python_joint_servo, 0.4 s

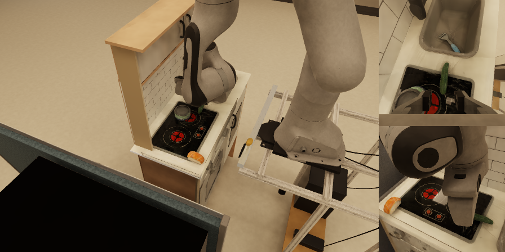R joints 7 32 -5 -153 37 192 89, 377 -75 135, 9 -17 -98, -97 -22 -5, 36. Camera 96 663 825, 28 -63 -73, -91 -41 0
arm.servo_j([0.129, 0.558, -0.091, -2.672, 0.648, 3.349, 1.549])
arm.gripper.move(0.036)

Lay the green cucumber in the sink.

arm.servo_j([0.025, 0.655, -0.029, -2.623, 0.598, 3.410, 1.551])
arm.gripper.move(0.039)
